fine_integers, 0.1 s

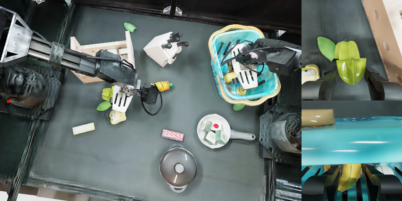R 176 -258 48, 6 -12 -99, 94 33 2, 30. L 44 155 26, 2 31 -95, 100 -4 1, 44. Camera -128 -4 720, 24 4 -97, 17 -99 0
17617,-25771,4786,17529,24607,-877,3046,4438,15522,2590,-20960,-20172,-3375,4362

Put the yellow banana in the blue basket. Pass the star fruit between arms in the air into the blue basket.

17677,-25961,4491,17509,24594,-1116,0,4437,15528,2588,-20988,-20152,-3363,0
